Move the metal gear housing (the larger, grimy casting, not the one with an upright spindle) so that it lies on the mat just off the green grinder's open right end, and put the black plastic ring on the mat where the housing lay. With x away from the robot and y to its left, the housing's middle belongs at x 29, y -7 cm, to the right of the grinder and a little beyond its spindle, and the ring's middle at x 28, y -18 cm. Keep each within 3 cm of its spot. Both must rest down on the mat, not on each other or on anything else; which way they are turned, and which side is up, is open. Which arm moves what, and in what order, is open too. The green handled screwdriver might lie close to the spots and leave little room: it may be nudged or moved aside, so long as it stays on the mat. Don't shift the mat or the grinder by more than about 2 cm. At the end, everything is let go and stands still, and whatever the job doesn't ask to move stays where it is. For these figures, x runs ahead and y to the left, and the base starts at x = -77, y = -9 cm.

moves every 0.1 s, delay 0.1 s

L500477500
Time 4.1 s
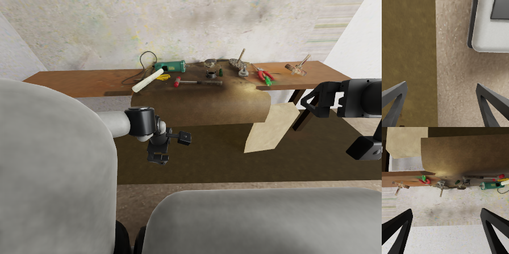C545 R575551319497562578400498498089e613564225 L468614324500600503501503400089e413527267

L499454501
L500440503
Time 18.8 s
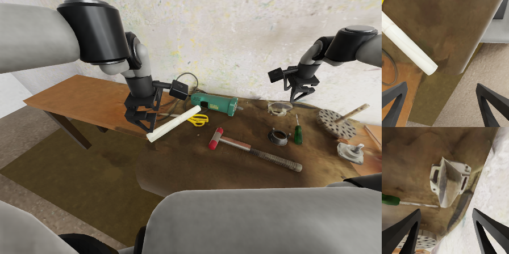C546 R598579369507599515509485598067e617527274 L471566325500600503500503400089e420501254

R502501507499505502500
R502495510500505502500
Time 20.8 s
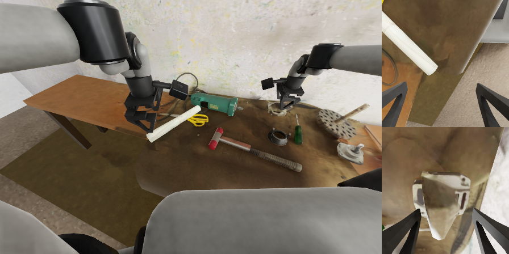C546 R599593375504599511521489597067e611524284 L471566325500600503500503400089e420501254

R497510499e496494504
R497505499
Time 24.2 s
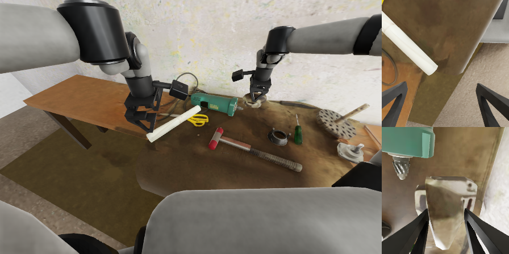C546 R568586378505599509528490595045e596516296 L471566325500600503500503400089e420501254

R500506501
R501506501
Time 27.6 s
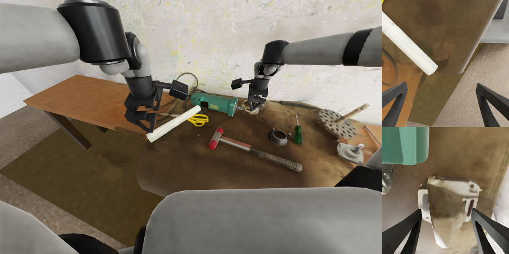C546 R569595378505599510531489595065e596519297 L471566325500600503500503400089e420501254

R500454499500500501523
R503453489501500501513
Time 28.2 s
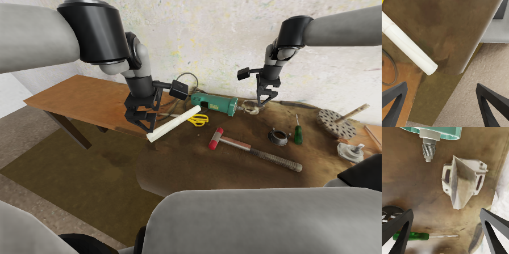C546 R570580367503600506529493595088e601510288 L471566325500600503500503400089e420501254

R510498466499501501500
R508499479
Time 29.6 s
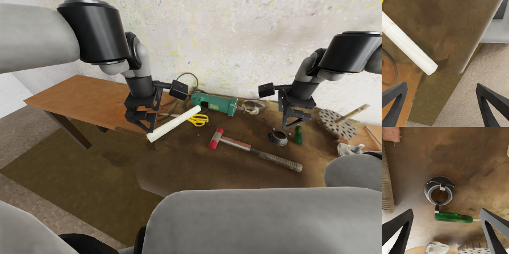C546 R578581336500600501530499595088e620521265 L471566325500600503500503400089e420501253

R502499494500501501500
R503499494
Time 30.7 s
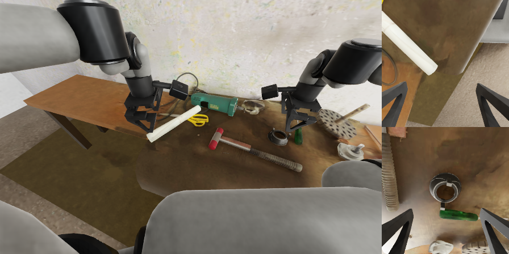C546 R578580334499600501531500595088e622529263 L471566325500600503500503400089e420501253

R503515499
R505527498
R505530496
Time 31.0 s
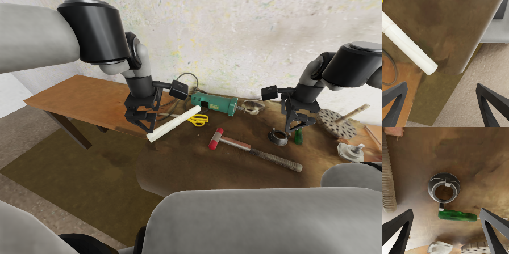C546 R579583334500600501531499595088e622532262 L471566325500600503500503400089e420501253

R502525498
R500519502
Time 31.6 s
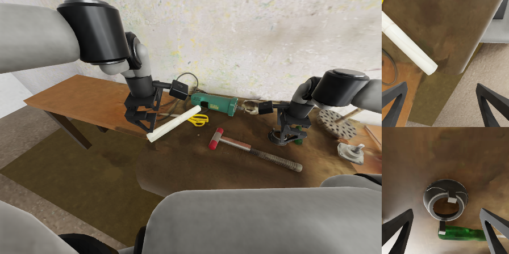C546 R581595333499600502532499595088e623537261 L471566325500600503500503400089e420501253

R499507500
R499507501
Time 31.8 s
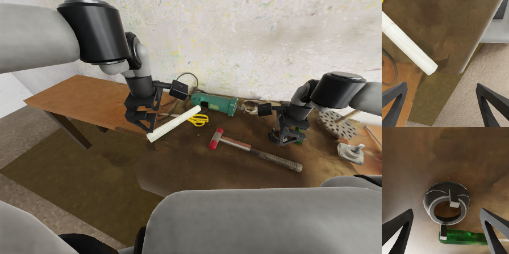C546 R580597333499600501532499595088e623537261 L471566325500600503500503400089e420501253

R499509501
R500509501
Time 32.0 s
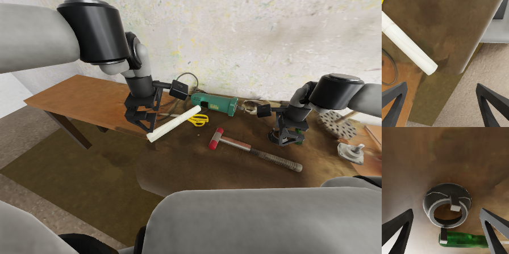C546 R580598332500600501531499595088e623538262 L471566325500600503500503400089e420501253

R501507501
R500505501
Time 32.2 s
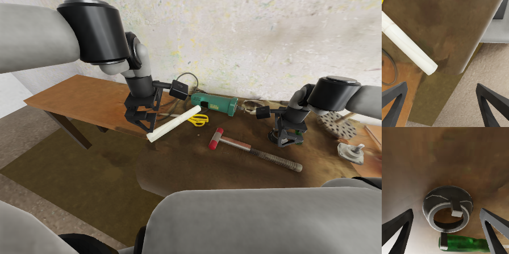C546 R580600332500600501531499595088e623538262 L471566325500600503500503400089e420501253

R500502502
hold
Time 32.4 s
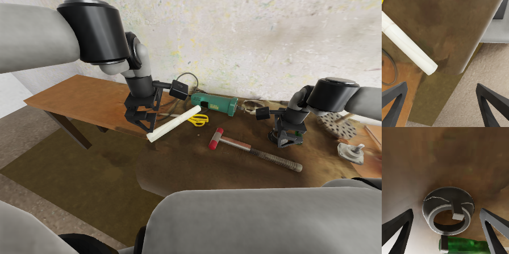C546 R580600332500600501531499595088e623538262 L471566325500600503500503400089e420501253

hold
hold
hold
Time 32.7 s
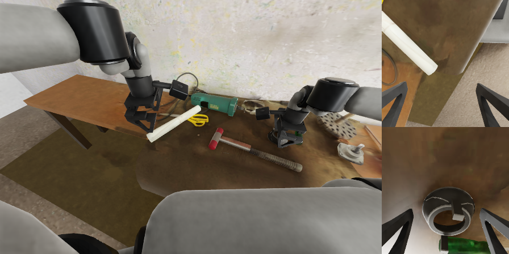C546 R580600332500600501531499595088e623538262 L471566325500600503500503400089e420501253

hold
hold
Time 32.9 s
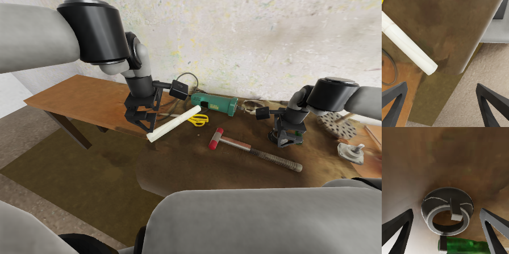C546 R580600333499600501531499595088e623538262 L471566325500600503500503400089e420501253

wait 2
R500500500500500499495
R500500500500500499495
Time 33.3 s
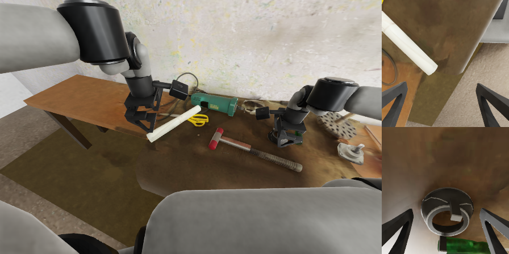C546 R580601333499600501531499595087e623538262 L471566325500600503500503400089e420501253

R500500500500500500491
R500499500500500500491
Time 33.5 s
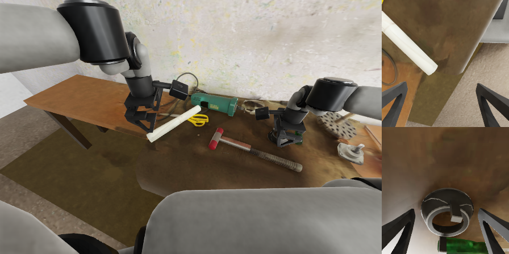C546 R580601333500600501530499595081e623537262 L471566325500600503500503400089e420501253

R501499500500500500491
R500500499500500500491
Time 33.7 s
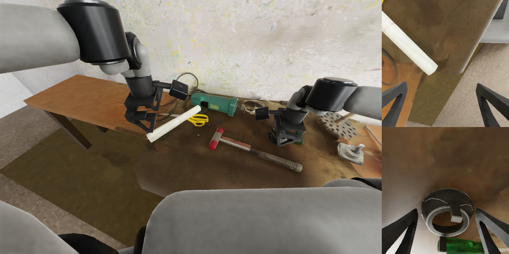C546 R580601333500600501531499595074e623537262 L471566325500600503500503400089e420501253

R500500499499500500491
R500500500500500500491
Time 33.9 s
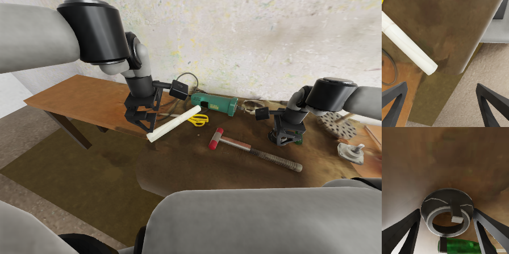C546 R580601333500600500531500595066e623537262 L471566325500600503500503400089e420501253

R500500500500500500491
R500500500500500500491
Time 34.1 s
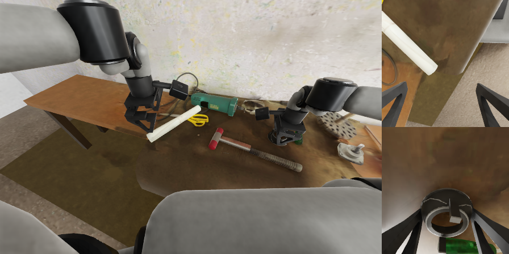C546 R580601333500600500531500595062e623537262 L471566325500600503500503400089e420501253

R500499500500500500495
R500500500500500500495
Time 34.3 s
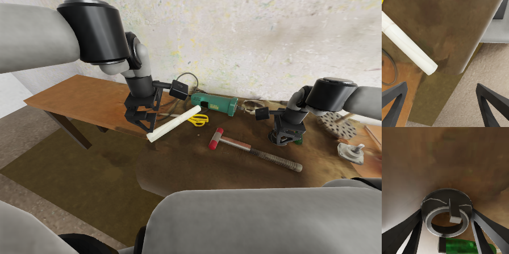C546 R580601333500600500531500595062e623537262 L471566325500600503500503400089e420501253

R500490500500500500495
R500480500500500500506
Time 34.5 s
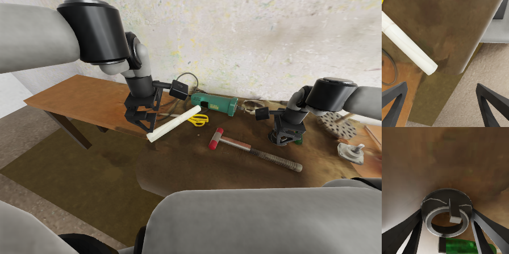C546 R580600332500600500531500595062e623537262 L471566325500600503500503400089e420501253

R501473503
R500473501
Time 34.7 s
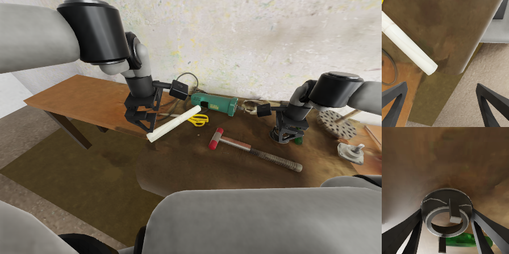C546 R580596333499600500531501595062e623536262 L471566325500600503500503400089e420501253

R500484500
R500494501
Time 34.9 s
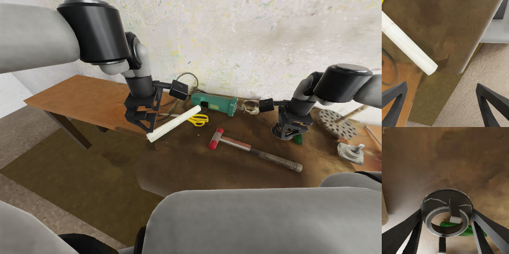C546 R580592333499600499531501595062e623536262 L471566325500600503500503400089e420501253

hold
hold
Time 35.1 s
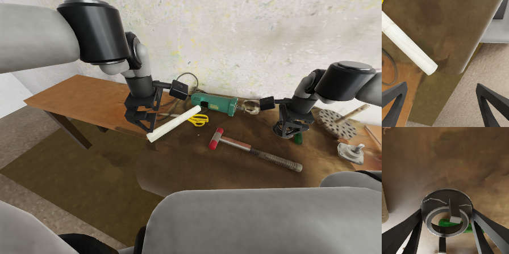C546 R580591333499600500531500595062e623535262 L471566325500600503500503400089e420501254

hold
R504499514
R510499528
R512498533
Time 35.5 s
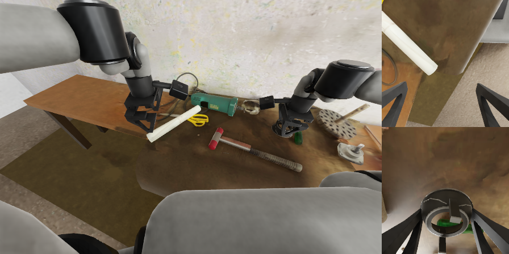C546 R581590336499600501531500595062e622534263 L471566325500600503500503400089e420501253

R510501529
R511502531
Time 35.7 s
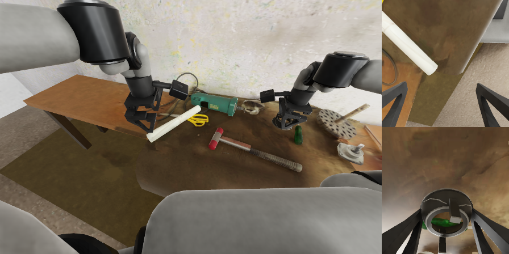C546 R584589343499600501531499595062e621530267 L471566325500600503500503400089e420501253

R511501530
R510503530
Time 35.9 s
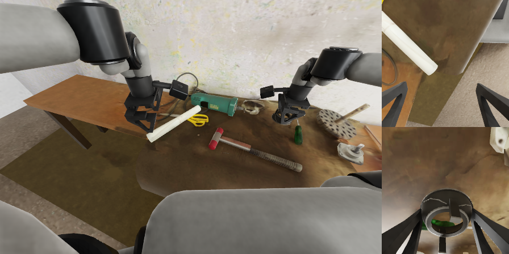C546 R586589348499600501531499595062e619528270 L471566325500600503500503400089e420501254

R510505530
R510505528
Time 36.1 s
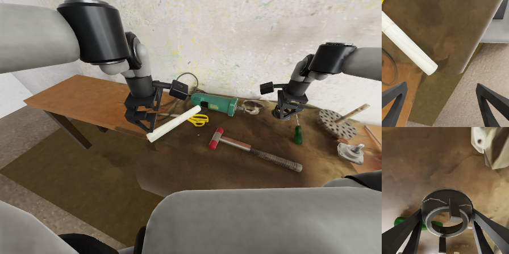C546 R588589355499600501531499595062e617526274 L471566325500600503500503400089e420501254

R505504515
R502511507
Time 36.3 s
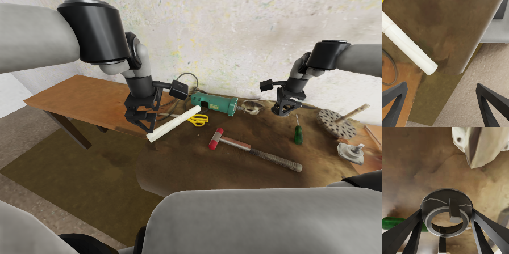C546 R590590360500600501531499595062e615525278 L471566325500600503500503400089e420501254

R501516505
R501518504
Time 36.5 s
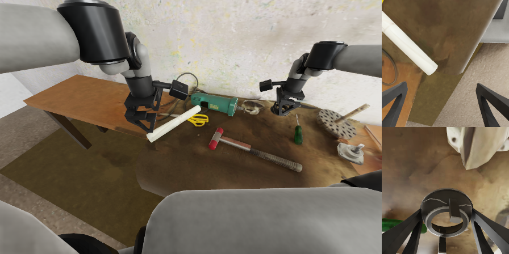C546 R590591361500600501531499595062e614525278 L471566325500600503500503400089e420501254

R501514503
R501511503e496495505
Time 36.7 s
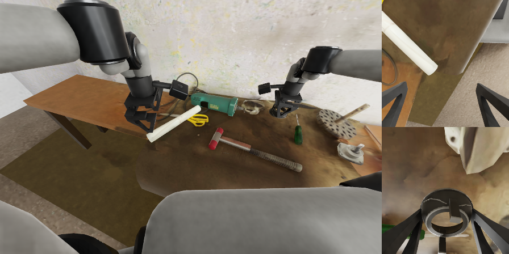C546 R591595362500600501531499595062e614526280 L471566325500600503500503400089e420501254

R501510503e496492505
R500503504
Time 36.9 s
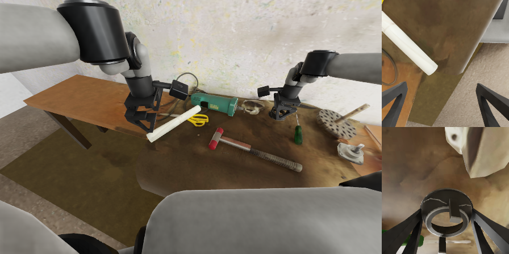C546 R591598361500600499532501595062e613526280 L471566325500600503500503400089e420501254

R498499506
R500503504
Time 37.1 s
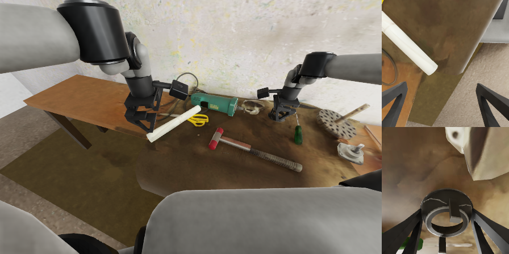C546 R591599362500600499531501595062e613525281 L471566325500600503500503400089e420501254

R500505503
R499506501
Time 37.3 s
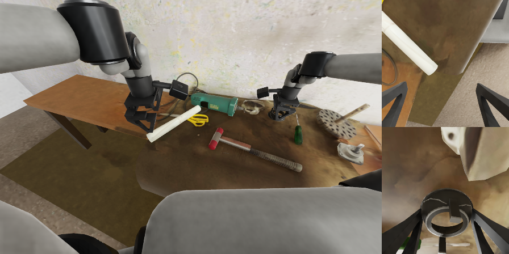C546 R591599362500600500531500595062e613525281 L471566325500600503500503400089e420501254

R499503501500499500517e497495503
R499501502500499500517e497494502
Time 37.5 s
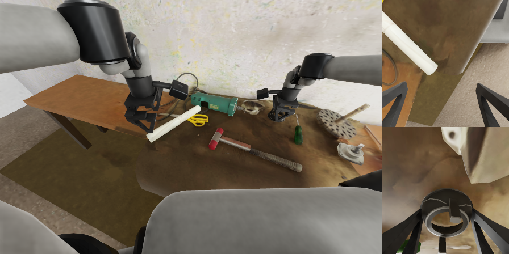C546 R591600362500600500531500595062e613525281 L471566325500600503500503400089e420501254

R499498503501500500511
R498497503
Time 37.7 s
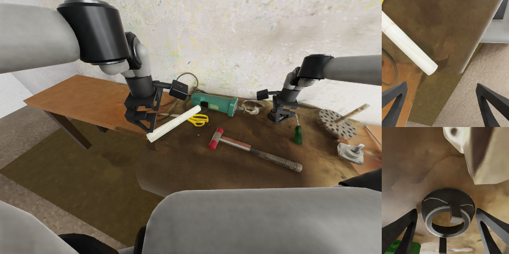C546 R592601362500600499531501595077e612524282 L471566325500600503500503400089e420501254

R499498503
R499498502
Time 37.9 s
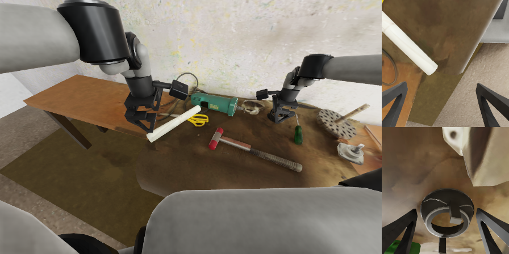C546 R591601362500600499531501595077e612524282 L471566325500600503500503400089e420501254

R499498501
hold
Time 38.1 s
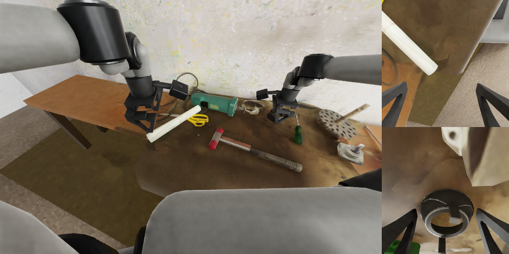C546 R591601362500600500531500595077e612524282 L471566325500600503500503400089e420501254

hold
hold
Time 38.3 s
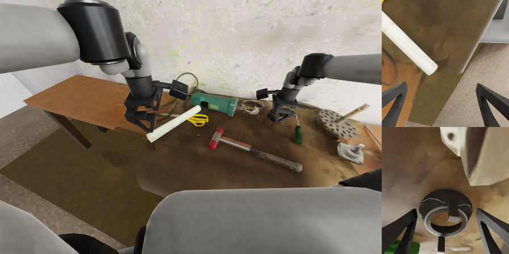C546 R591601363500600500531500595077e612524282 L471566325500600503500503400089e420501254

hold
R500480500
R500460501502500500500
R498449495509500502500
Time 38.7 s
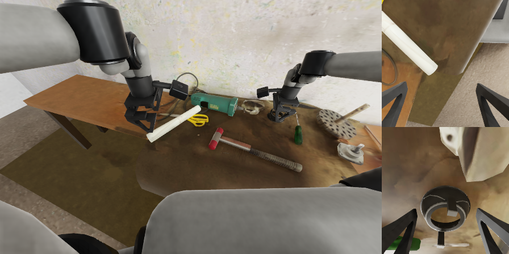C546 R591596363499600501531500595077e613523281 L471566325500600503500503400089e420501253

R496453487513500503500
R495471483511500504500
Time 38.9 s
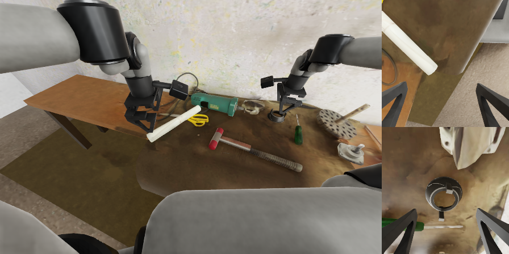C546 R590585362498600508530493595077e615521276 L471566325500600503500503400089e420501254

R496485485507501503500
R496493486504500502500
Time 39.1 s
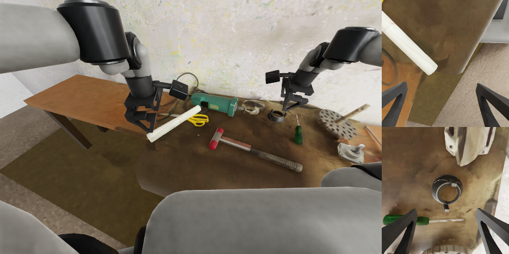C546 R589580359496599515531487594077e619523270 L471566325500600503500503400089e420501254

R497494489503500501500
R498494492503500501500
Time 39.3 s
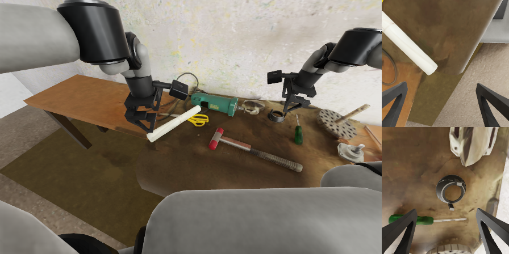C546 R588579356495598518531484594077e621526267 L471566325500600503500503400089e420501254

R498496493502500500500
R498497492502501500500
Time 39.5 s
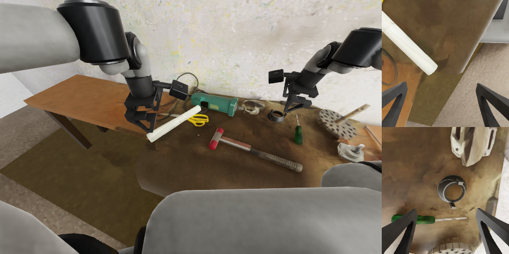C546 R587578355494598520531482593077e622528265 L471566325500600503500503400089e420501253

R498497492502500501500e503515492
R499496493502500501500
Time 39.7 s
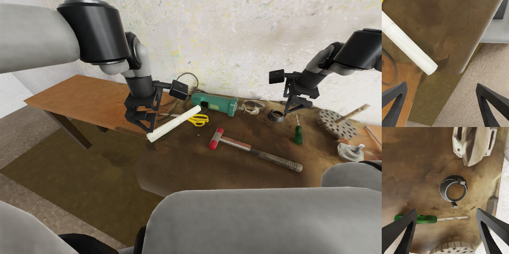C546 R587577354494597523531480593077e622530263 L471566325500600503500503400089e420501253

R500502493
R499507494
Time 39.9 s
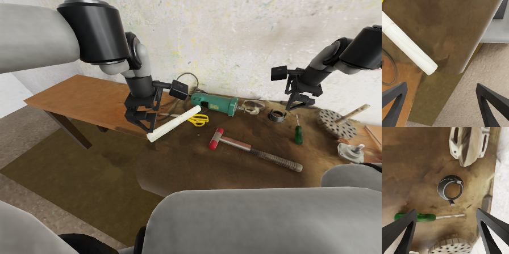C546 R586575353494597525531478592077e623532262 L471566325500600503500503400089e420501253

R500504497
R501504498
